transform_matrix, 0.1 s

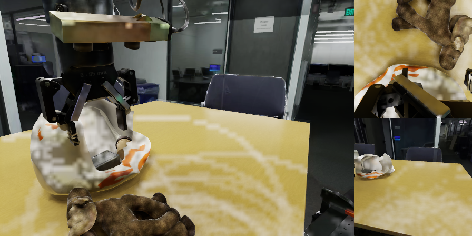R 374 457 151, 5 -9 -99, -15 98 -10, 75. Camera 21 543 275, 80 -54 -26, -55 -83 3
matrix: -0.987 -0.153 0.048 0.374 -0.157 0.983 -0.091 0.457 -0.034 -0.098 -0.995 0.151; gripper: 0.075

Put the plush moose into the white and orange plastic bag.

matrix: -1.000 -0.027 0.007 0.371 -0.027 0.999 -0.031 0.490 -0.006 -0.031 -0.999 0.125; gripper: 0.074
